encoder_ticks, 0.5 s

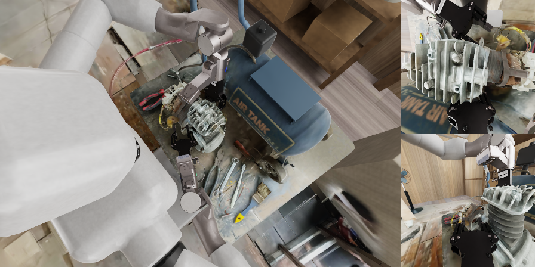R joints 14 51 -90 -118 15 -22 -25, 211 68 156, 49 87 -1, 87 -49 -4, 39. L joints -86 37 94 -92 -7 -30 -75, 367 61 167, -20 -26 -94, -15 96 -24, 44. Camera 128 -148 896, 17 21 -96, 77 -63 0
2212,2631,1026,711,2216,1797,1766,39,1072,2465,3119,998,1967,1704,1192,44

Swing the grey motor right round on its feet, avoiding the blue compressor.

2200,2739,1023,676,2202,1732,1767,42,972,2503,3171,991,1889,1664,1211,50
